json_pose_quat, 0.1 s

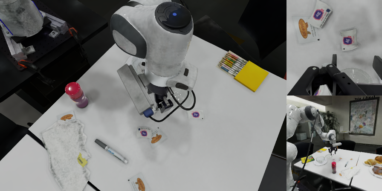R 652 94 88, -4 -2 -100, -92 39 3, 64. Camera 801 -134 653, -30 34 -89, 74 67 1
{"arm": {"position": [0.652, 0.094, 0.088], "rotation": [0.024, 0.551, -0.834, -0.001], "gripper": 0.064}}

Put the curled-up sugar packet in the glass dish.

{"arm": {"position": [0.641, 0.076, 0.070], "rotation": [0.007, 0.617, -0.787, -0.003]}}
